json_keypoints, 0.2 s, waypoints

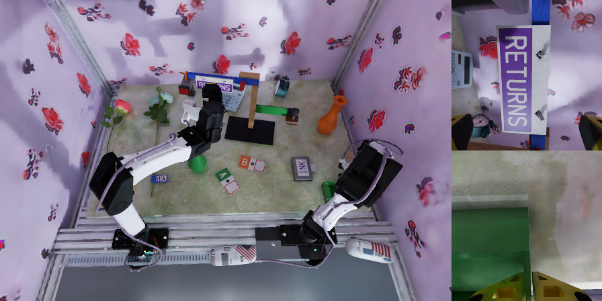R 142 -484 26, -26 -1 -97, 1 -100 0, 3. L 415 26 296, 99 1 -14, 14 -4 99, 81. Camera -188 -22 942, 51 1 -86, -2 -100 -2
{"right": {"points": [173.1, -482.8, 142.2, 142.2, -472.1, 26.2, 142.5, -495.0, 26.2]}, "left": {"points": [295.9, 25.0, 313.4, 422.0, 24.4, 346.2, 407.3, 28.4, 246.0]}}

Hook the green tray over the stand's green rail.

{"right": {"points": [173.2, -482.7, 153.2, 142.4, -473.5, 37.1, 142.7, -493.5, 37.2]}, "left": {"points": [286.5, 28.5, 319.9, 412.4, 27.6, 351.2, 398.1, 32.0, 253.9]}}
